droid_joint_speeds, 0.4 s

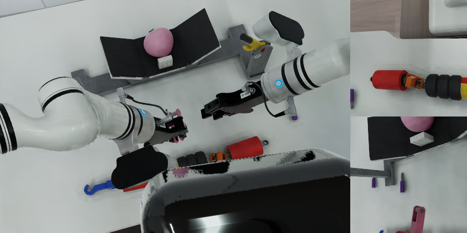R joints 35 71 -143 -94 -74 -35 -153, 306 -77 143, 13 66 -74, -1 -75 -67, 26. L joints -56 -85 151 97 111 43 -76, 288 1 118, 9 -48 -88, -1 88 -48, 16. Camera 16 71 922, 36 -9 -93, -24 -97 0

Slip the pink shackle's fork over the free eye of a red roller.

[0.05, 0.19, 0.08, 0.26, 0.27, -0.17, 0.05, 0.52, 0.32, 0.17, -0.13, -0.14, -0.87, -0.22, 1.19, 1.00]
